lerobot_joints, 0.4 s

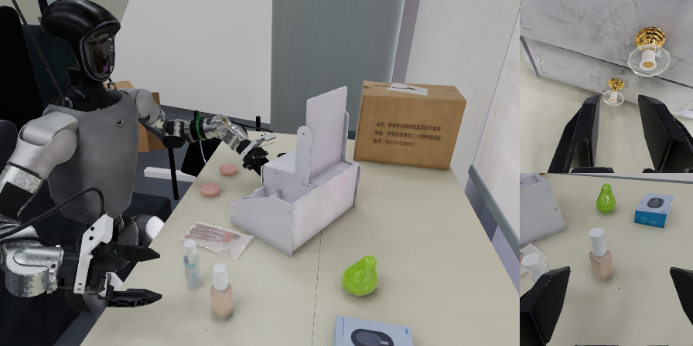R joints 3 -49 -35 -2 38 33 59, 283 -288 144, 81 50 -31, 50 -86 -7, 80. L joints -13 44 13 -1 -37 48 -26, 343 240 42, 79 -32 -51, -25 -95 21, 30. Camera 561 -673 566, -24 85 -48, 96 27 0
{"right_j1.pos": 3.5, "right_j2.pos": -48.9, "right_j3.pos": -35.1, "right_j4.pos": -2.5, "right_j5.pos": 37.9, "right_j6.pos": 32.8, "right_j7.pos": 58.6, "right_grip.pos": 100, "left_j1.pos": -13.0, "left_j2.pos": 44.5, "left_j3.pos": 13.1, "left_j4.pos": -0.7, "left_j5.pos": -37.4, "left_j6.pos": 48.0, "left_j7.pos": -25.5, "left_grip.pos": 38}

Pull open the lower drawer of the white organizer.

{"right_j1.pos": 3.5, "right_j2.pos": -48.9, "right_j3.pos": -35.1, "right_j4.pos": -2.5, "right_j5.pos": 37.9, "right_j6.pos": 32.8, "right_j7.pos": 58.6, "right_grip.pos": 100, "left_j1.pos": -15.4, "left_j2.pos": 43.9, "left_j3.pos": 10.4, "left_j4.pos": 3.1, "left_j5.pos": -35.2, "left_j6.pos": 45.9, "left_j7.pos": -25.4, "left_grip.pos": 5}
